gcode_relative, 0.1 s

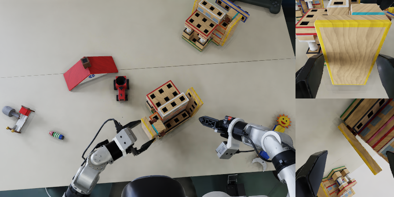R 256 -196 116, 47 52 -71, 3 80 61, 76. L 242 4 104, 48 -84 -25, -87 -49 -2, 63. Camera 69 12 950, 31 -2 -95, -8 -100 0

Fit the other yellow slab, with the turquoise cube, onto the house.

T1 G91 G1 X0.0 Y0.0 Z0.0 A0.0 B0.0 C0.0 S75.9
T2 G91 G1 X0.0 Y0.0 Z0.0 A0.0 B0.0 C0.0 S49.5
